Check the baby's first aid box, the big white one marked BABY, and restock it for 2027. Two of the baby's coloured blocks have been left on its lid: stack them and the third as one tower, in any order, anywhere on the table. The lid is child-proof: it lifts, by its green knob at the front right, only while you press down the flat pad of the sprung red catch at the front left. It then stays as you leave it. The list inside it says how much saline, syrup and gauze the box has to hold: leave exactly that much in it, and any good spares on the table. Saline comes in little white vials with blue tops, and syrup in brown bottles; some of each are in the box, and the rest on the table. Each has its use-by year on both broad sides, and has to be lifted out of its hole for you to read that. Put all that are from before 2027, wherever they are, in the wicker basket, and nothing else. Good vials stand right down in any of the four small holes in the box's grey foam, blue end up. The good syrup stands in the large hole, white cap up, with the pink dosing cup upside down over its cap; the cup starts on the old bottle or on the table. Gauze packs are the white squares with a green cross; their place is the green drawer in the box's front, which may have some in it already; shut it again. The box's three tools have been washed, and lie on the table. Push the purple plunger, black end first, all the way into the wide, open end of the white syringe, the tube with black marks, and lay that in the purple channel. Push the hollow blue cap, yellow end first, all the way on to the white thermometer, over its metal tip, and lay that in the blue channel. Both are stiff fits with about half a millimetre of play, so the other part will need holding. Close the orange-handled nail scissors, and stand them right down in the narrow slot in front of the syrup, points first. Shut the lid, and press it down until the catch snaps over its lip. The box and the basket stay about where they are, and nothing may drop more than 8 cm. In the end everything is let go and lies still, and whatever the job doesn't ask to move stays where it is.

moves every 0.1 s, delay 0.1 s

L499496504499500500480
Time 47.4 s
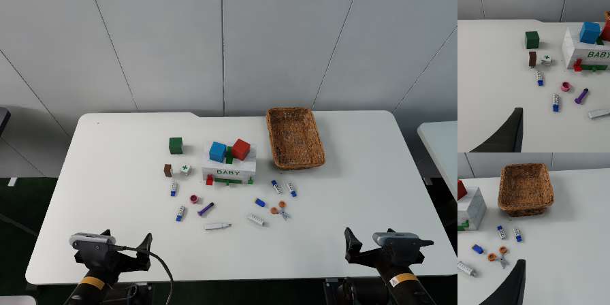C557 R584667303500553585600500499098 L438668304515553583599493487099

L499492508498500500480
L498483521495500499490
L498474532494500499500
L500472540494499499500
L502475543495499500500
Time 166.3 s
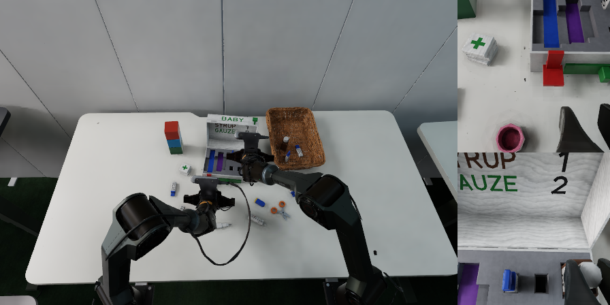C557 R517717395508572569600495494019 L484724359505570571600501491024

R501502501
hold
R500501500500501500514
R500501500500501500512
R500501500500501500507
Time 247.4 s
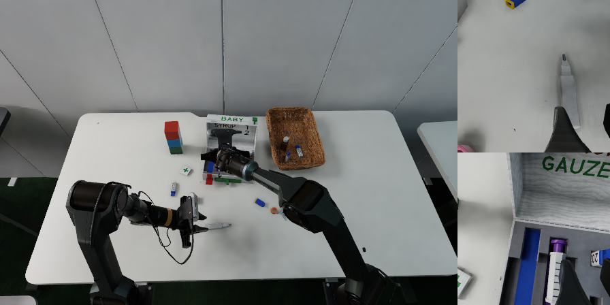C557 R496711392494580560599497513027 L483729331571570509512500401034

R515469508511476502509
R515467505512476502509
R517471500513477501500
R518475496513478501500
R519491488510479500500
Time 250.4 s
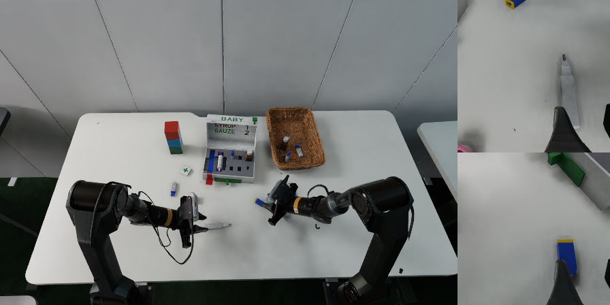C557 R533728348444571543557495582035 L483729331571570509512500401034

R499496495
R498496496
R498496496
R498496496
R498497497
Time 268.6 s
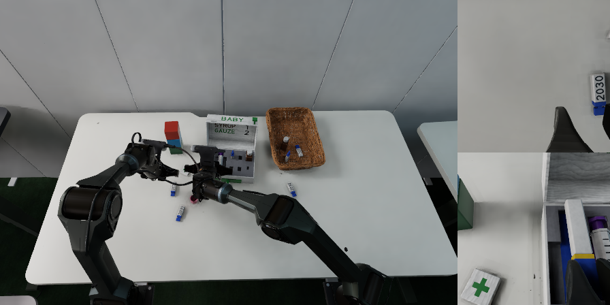C557 R482721385508570571600496493016 L436720369498599516599504487033

R497498497 L496501498495492498500
R498497497 L497501499495493498500
R498496498 L497501499496494498500
R498496498 L499502500497496499500
R498496498 L500502500498497499500
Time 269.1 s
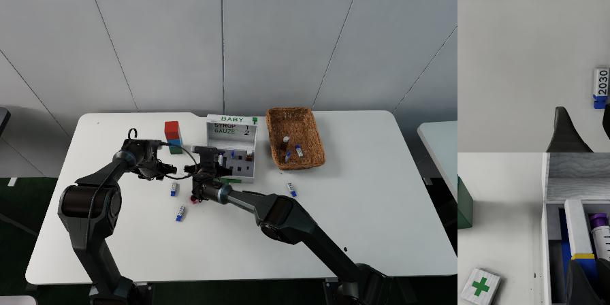C557 R482721384508570571600496492016 L434719367499599511600502495033

R498496498 L500502501
R498496498 L500502501
R499497499 L501502502
R499498500 L501502502
hold
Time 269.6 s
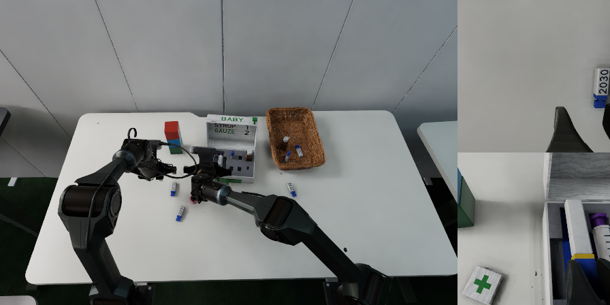C557 R481721384509569572600495493016 L434720368499599510600501496033

hold
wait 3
R501502499
R501503499
R501504499
R501505499
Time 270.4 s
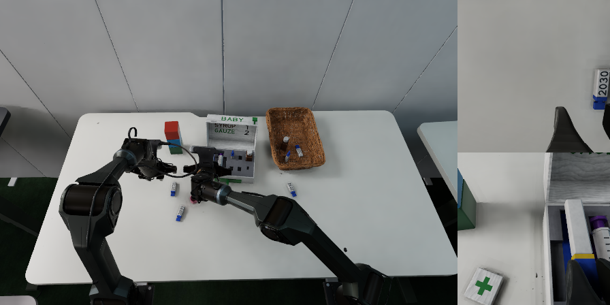C557 R481720384509569572600495492016 L435720368499600510600501497033

R501507499
R501509498
R501512499
R501514499
R501515499
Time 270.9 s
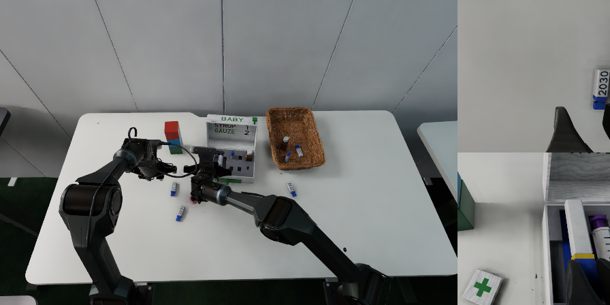C557 R481722384509568573600495492016 L435720368499600510600501497033

R501514500
R501513501499500500490
R501510501
R501508501
R501505502
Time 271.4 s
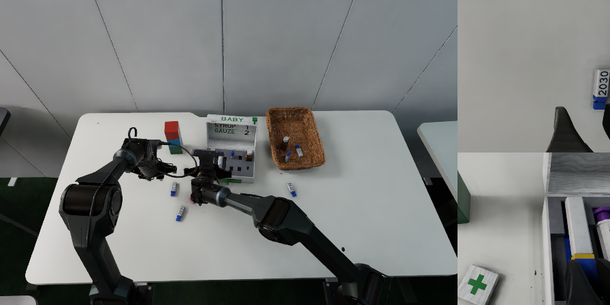C557 R481724384510568572600495492016 L435720368499600510600501497033

R501505502
R501505501
R501505501
R501504501
R501503501
R500502500
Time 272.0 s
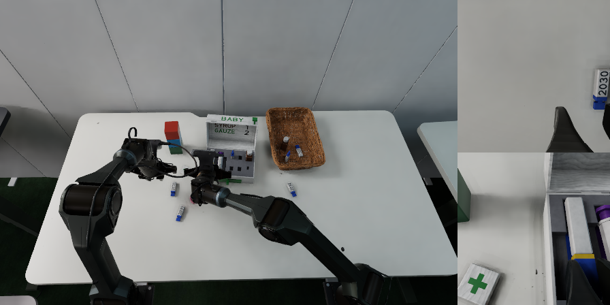C557 R481726384509569572600494492016 L435720368499600510600501497033

hold
hold
R500500500499500500514
R500500500499500500511
R500500500500500500507
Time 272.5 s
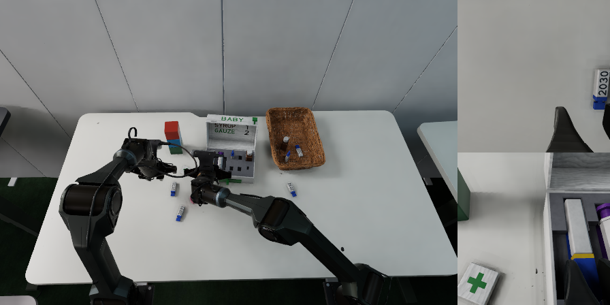C557 R481726384509569572600495492027 L435720368499600510600501497033

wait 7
R499496499
R498492497
R500486495498499500500
R503479494497499500500
R509477490493497501500 L504502501
R514479488490495502500 L508504501
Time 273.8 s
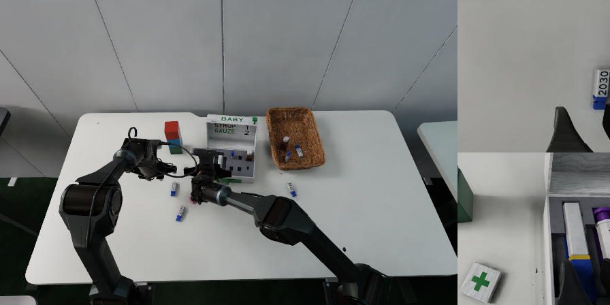C557 R482721383508571570600495494027 L435720368499600509600501497033

R519486484485492504500 L515509503
R523491484482491506500 L523512505
R527491480482490510500 L528514506
R528489476483489512500 L529514507
R529489474487490516500 L523511507
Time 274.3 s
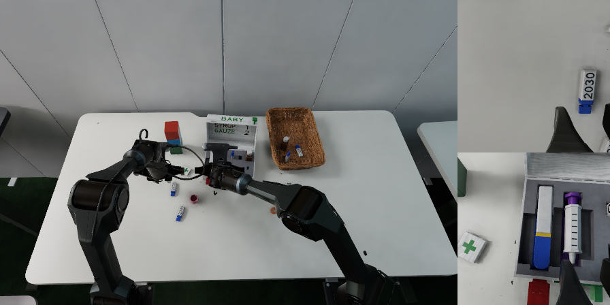C557 R493716376494585552600503505027 L443725368500600507600500499033

R530489474490492519500 L517508506503502500500
R519492482495495515500 L509503505502502500500
R519497483498498515500 L505501505
R524500482500499517500 L503500504
R520500483500499515500 L502499503
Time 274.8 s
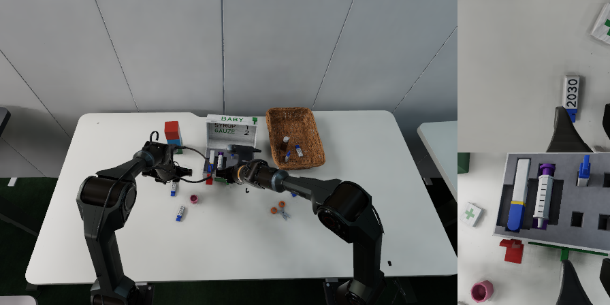C557 R505714367473586543596525511027 L446728368500600508600500498033

R523500483501501516500 L502499503
R523499481502502516500 L502499503
R524499480502503516500 L502499503
R515497487502502512500 L501500502
R511495489502503510500
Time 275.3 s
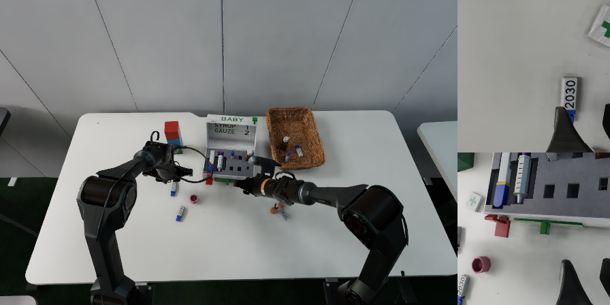C557 R516716359458580544590542508027 L447727369500600508600500498033

R510494490502502509500
R512495489502502508500
R511495491502503508500
R509495492502502506500
R506495494502501505500
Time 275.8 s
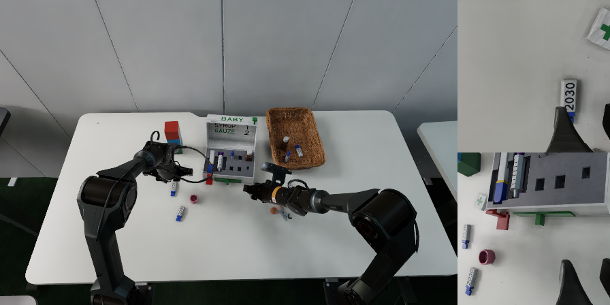C557 R520715355452575546586551507027 L447727369500600509600500497033

R506496495502502505500
R506496495502502505500
R507496494501502504500
R506495496501502504500
R504496497501501503500
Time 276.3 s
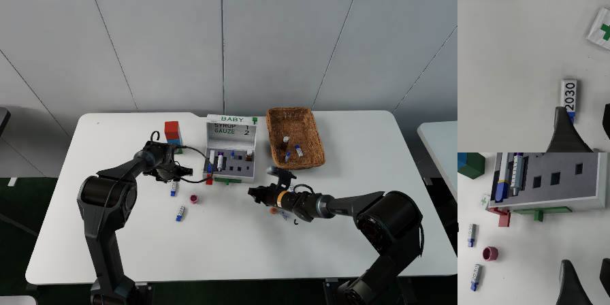C557 R523714353450572548584554506027 L447727369500600509600500497033

R502496499
R501497499
R501497499
R501497499
R501498500
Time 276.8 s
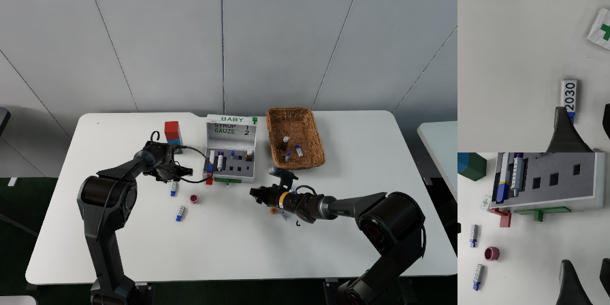C557 R523714352449571548583556506027 L447727369500600509600500497033

hold
hold
hold
hold
L500505501
L499509502
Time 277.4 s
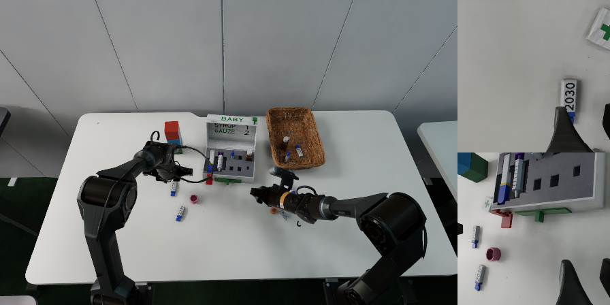C557 R523713353449571549583556506027 L447728369500600509600500497033

L499516502501499500500
L499519503
L499518503
L499513501
L499510501
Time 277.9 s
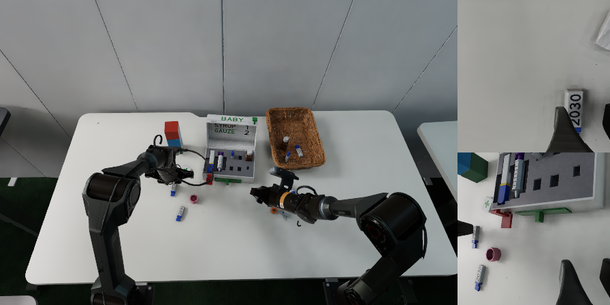C557 R523713353449571549583556506027 L447734370500600510600501497033

L499509500
L498510500
L498510500
L498508500
L498507500
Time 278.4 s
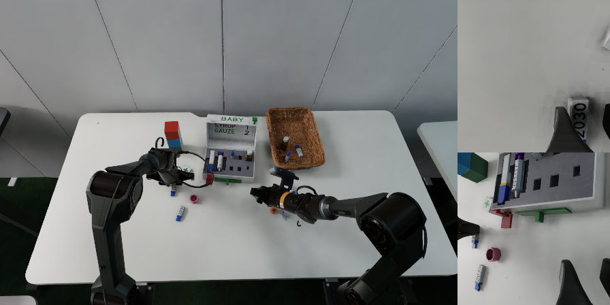C557 R523713353449571549583556506027 L447738371500599510600500497033

L498507500
L498505500
L498503500
L498501499
L498500500
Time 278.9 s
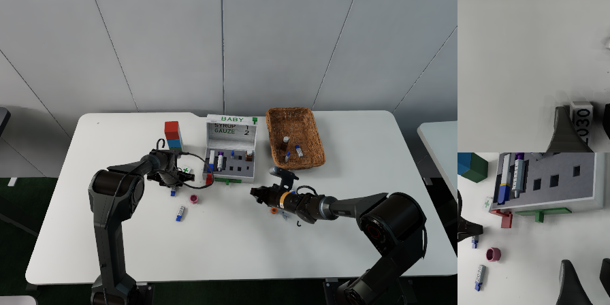C557 R523713353449571549583556506027 L447740371500599510600500497033

L498500500
L498500499
L498500500499499500474
L498501500499499500474
L499500499500500500488
L499500500500500500493
L499500500500500500493
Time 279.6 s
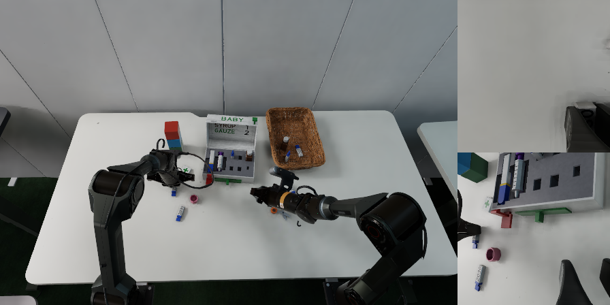C557 R523713353449571549583556506027 L447740371500599510600500497015

L499500499500500500493
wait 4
L500496500
L500493500
L504486498499498499490
L507480497499497498490
L514478495498493495490
L522479495497489492490
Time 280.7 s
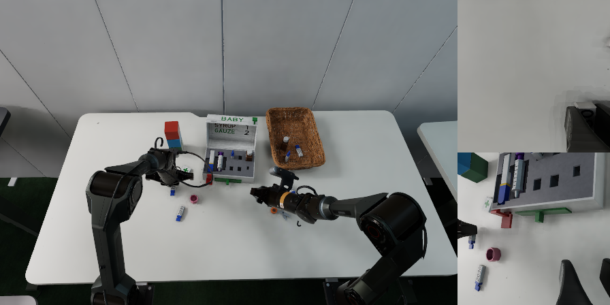C557 R523713353449571549583556506027 L447736370500600509600499500015

L531484494496484489490
L537487493495481488490
L540489492494480487490
L541490492494480486490
L541489491493480486490
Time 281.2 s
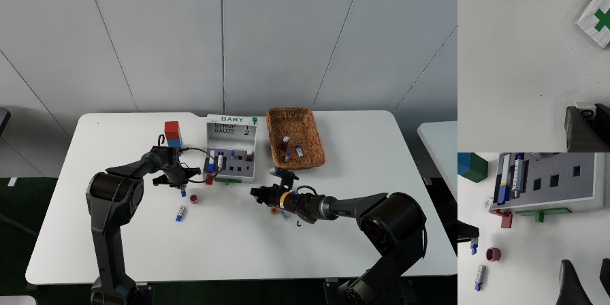C557 R523713353449571549583556506027 L458734365513599503596486526015

L541488491493480486490
L541487491492480486490
L541486492492481486490
L542485492491481486490
L542484492490481486490
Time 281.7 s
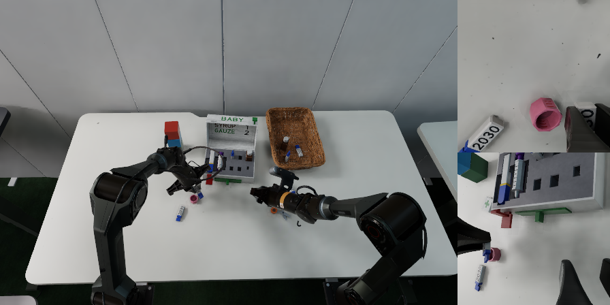C557 R523713353449571549583556506027 L472732360530595498580476554015

L543486492490481486490
L543488492489482486490
L542491492489482486490
L541495492488482486490
L540497493488482486490
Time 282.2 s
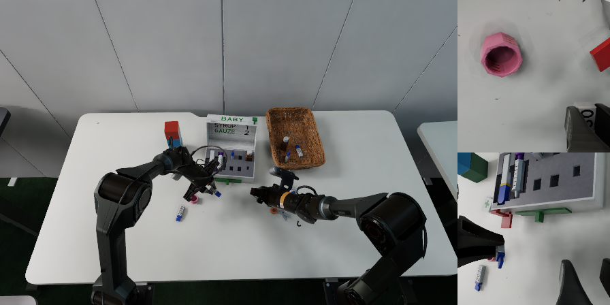C557 R523713353449571549583556506027 L487729357547588496558473577015

L539499494488482487490
L538499495488481488490
L536500495487481488490
L534500496487481489490
L531501496487482489490
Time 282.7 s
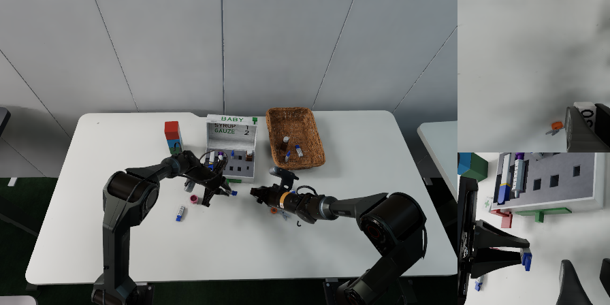C557 R523713353449571549583556506027 L501730354561579497531480593015

L523500497490487492490
L521500497491489493490
L520499498492489494490
L520500498492489494490
L516500498493492495490
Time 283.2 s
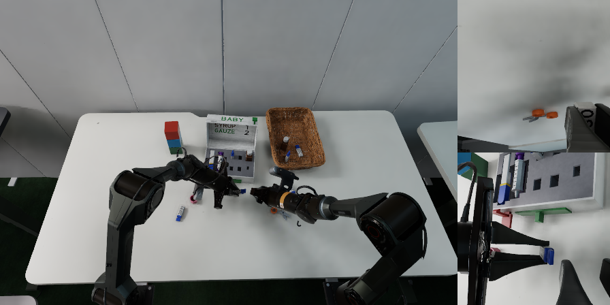C557 R523713353449571549583556506027 L509730354568573499512490599015

L514500498494493496490
L514499498494493496490
L515499498494492496490
L514499497494494496490
L512500497495495496490
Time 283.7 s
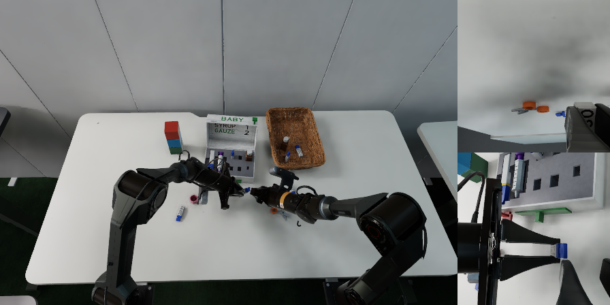C557 R523713353449571549583556506027 L513730354571570501501497600015

L511500497495495497490
L510499497497497497490
L508499497498498498490
L507499497
L506499497
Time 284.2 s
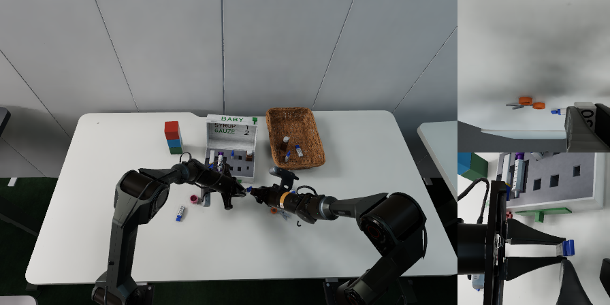C557 R523713353449571549583556506027 L514730354572569503496500600015

L506499497
L506499497
L505499497
L504499498
L502499500
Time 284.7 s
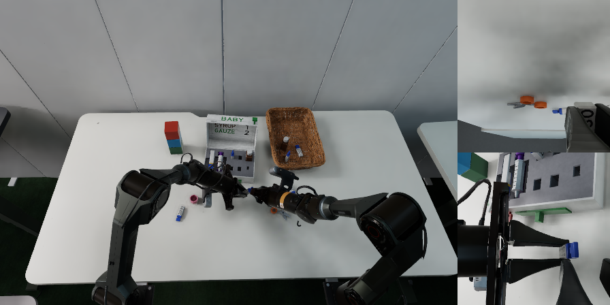C557 R523713353449571549583556506027 L515730353573569502496501600015

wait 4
R497502501
R494504502
R491507506
R489509509
R488508510502499500500
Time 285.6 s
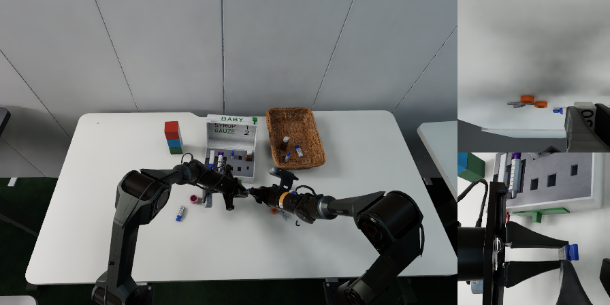C557 R523715354449571549583556504027 L516730353573569502496501600015

R490505507
R491504506
R491504506
R490505506
R490505506
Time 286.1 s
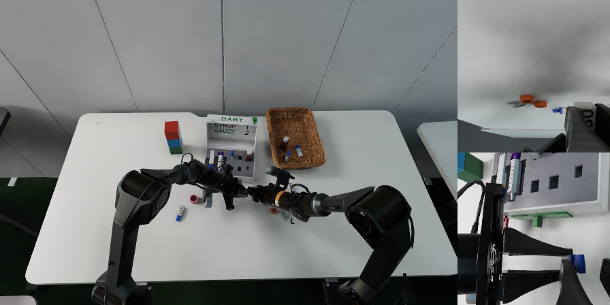C557 R520718356449571549583556505027 L516730353573569502496501600015

R492503505
R492502504
R492502504
R493502503
R494501503
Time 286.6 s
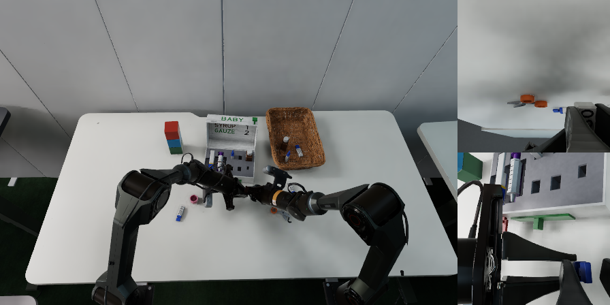C557 R519719357449571549583556505027 L516730353573569502496501600015

R495500502
R495500502
R495500502
R495500502
R496500501501500500474
R498500500501500500474
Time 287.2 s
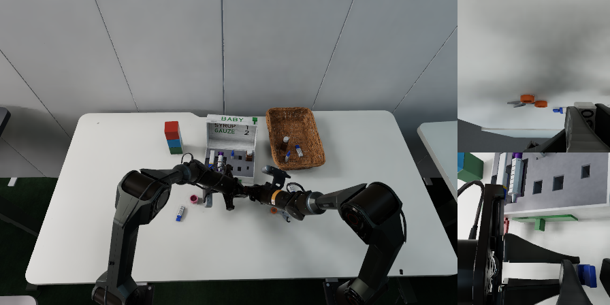C557 R518719357449570549583556506012 L516730353573569502496501600015

R499500500500500500489
R500500500500500500491
R500500500500500500491
R500500500500500500491
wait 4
L500500499500500500518
L500500499500500500518
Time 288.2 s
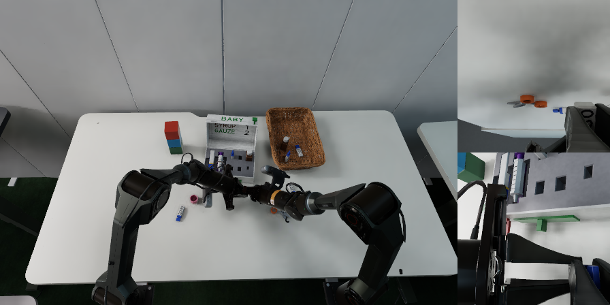C557 R518719357449570550583556506010 L516730353573569502496501600019

L500500499500500500512
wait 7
L497496500
L493493500
L486488499501502501500
L480485498502504502500
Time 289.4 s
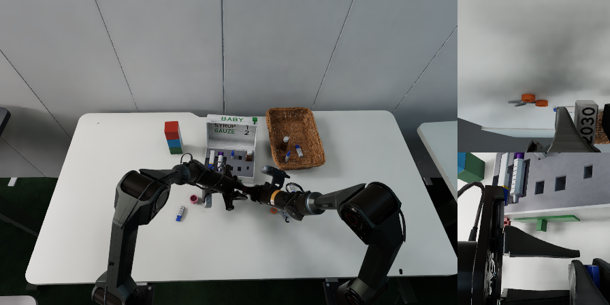C557 R518719357449570550583556506010 L514729352573568502497501600031

L476488495505507505500
L474493492507510507500
R498499502499499498491 L474500490510514509500
R495498504499499496491 L475504489512518511500
R490494509497498491491 L476506489513520511500
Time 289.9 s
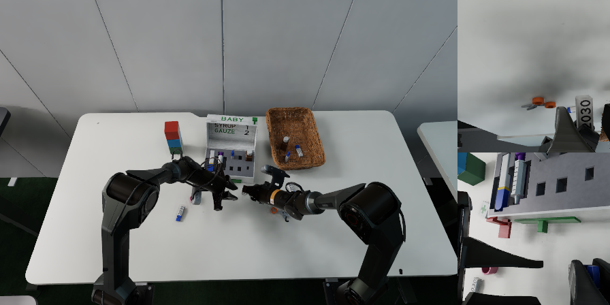C557 R517719359449570550583555507010 L505726350567574498511492599031

R487491511495497486491 L475507490513520511500
R488482515494497480491 L475507492514520511500
R490475516494498477491 L474506494514520511500
R492475520496501475491 L473506496514520512500
R494478523498504474491 L473505498514520512500
